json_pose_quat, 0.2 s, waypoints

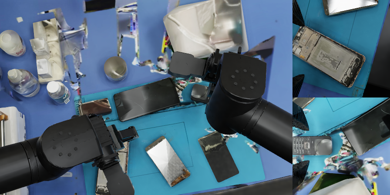R 327 -171 39, 0 0 -100, 91 -41 0, 65. L 239 115 27, 0 -1 -100, -25 97 -1, 95. Camera 162 34 993, 19 -3 -98, -18 -98 0
{"right": {"position": [0.327, -0.171, 0.039], "rotation": [0.001, -0.840, -0.543, -0.002], "gripper": 0.065}, "left": {"position": [0.239, 0.115, 0.027], "rotation": [0.001, -0.124, 0.992, -0.004], "gripper": 0.095}}

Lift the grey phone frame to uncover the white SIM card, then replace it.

{"right": {"rotation": [0.000, -0.839, -0.544, -0.002], "gripper": 0.064}, "left": {"position": [0.227, 0.116, 0.024], "rotation": [0.001, -0.042, 0.999, 0.001]}}
